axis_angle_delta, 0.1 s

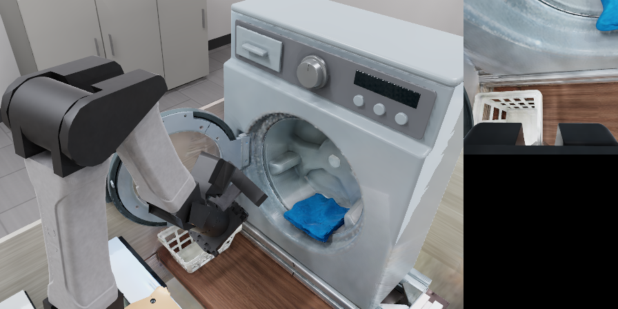R 302 100 59, 60 17 -78, 0 -98 -21, 5. Camera -41 -324 688, 54 59 -60, 74 -67 0

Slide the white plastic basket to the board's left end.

position: 0.2 0.2 0.0; rotation: 0.41 -0.45 -0.79 0.6; gripper: 0.0
